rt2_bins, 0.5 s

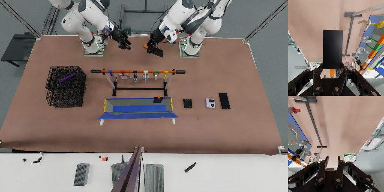R 255 -84 355, 0 59 -81, -100 1 1, 38. L 285 56 369, 1 -48 -88, 100 -1 1, 66. Camera 868 27 1050, -31 0 -95, -1 100 0

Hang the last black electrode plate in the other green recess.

0 128 128 128 128 128 128 144 114 99 103 118 127 125 178
